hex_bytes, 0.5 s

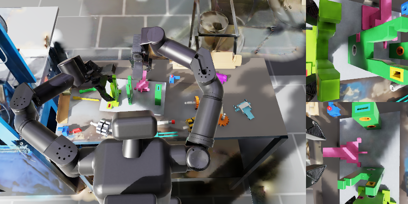R -59 1081 856, 1 97 26, -100 -1 9, 49. L -207 1212 792, 49 87 -5, -10 0 -100, 91. Camera 1276, 0 85 52, 100 0 0

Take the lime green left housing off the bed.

80080080080080080084A7FE7F780F8017FF8126FF
